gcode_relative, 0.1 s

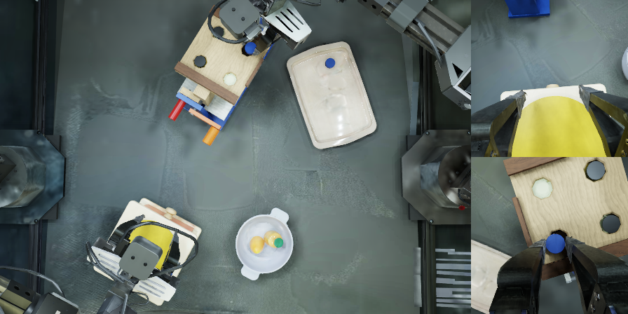R 241 -37 161, -37 32 -87, 73 68 -6, 21. L -97 136 148, 64 -28 -71, -48 -87 -9, 59. Camera -7 -7 856, 6 0 -100, 0 -100 0

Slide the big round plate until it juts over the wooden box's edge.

T1 G91 G1 X0.4 Y0.6 Z-1.4 A0.0 B0.0 C0.0 S0.0
T2 G91 G1 X-18.2 Y-1.6 Z-5.1 A0.0 B-0.8 C0.1 S59.7
